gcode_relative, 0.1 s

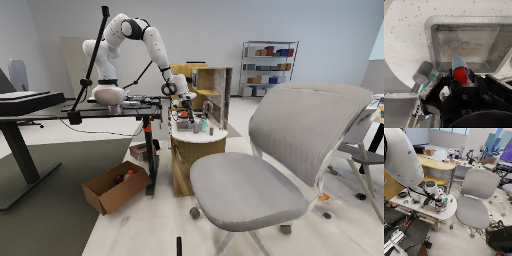R 607 -183 115, 26 1 -97, -4 100 0, 49. Camera 503 -1257 468, 9 93 -35, 100 -10 0

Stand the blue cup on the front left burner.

G91 G1 X-7.0 Y19.5 Z16.3 A0.0 B-0.1 C2.2 S8.4
